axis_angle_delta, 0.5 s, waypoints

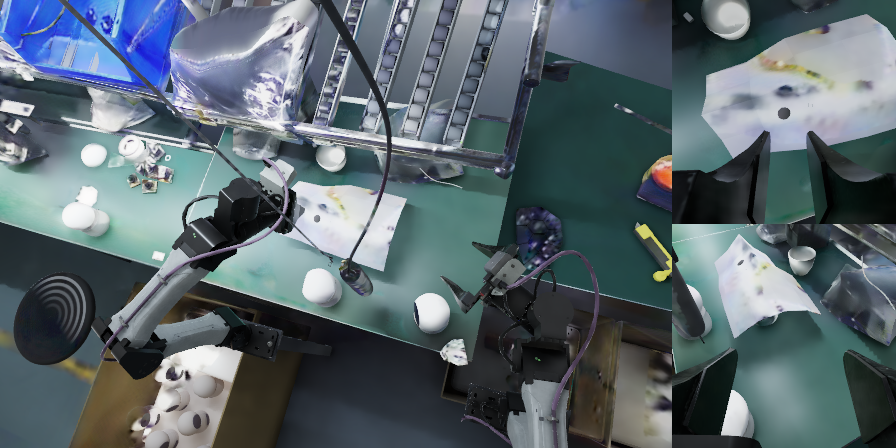R 256 -171 377, 49 87 -4, 87 -49 0, 87. L 307 199 377, 72 -27 -64, -35 -94 1, 29. Camera 54 -184 1259, 24 29 -92, 26 -94 -23

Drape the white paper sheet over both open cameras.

right position: 0.0 0.0 0.0; gripper: 8.7
left position: -1.1 1.2 0.9; rotation: 0.10 -0.29 -0.95 4.1; gripper: 3.0
